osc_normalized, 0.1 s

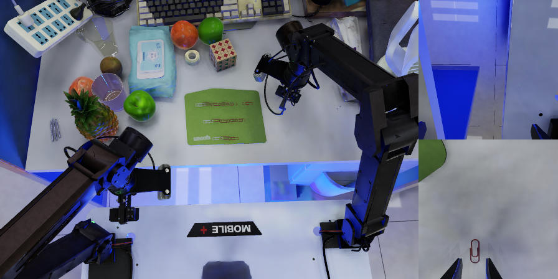R 369 -195 26, 0 -1 -100, 86 -51 0, 20. L 125 217 76, 0 1 -100, -100 3 0, 87. Camera -31 36 871, 32 -1 -95, -6 -100 -1

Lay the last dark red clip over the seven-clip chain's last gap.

[0.001, 0.002, -0.018, 0.000, 0.000, 0.000, 0.54, 0.000, 0.000, 0.000, 0.000, 0.000, 0.000, -0.99]
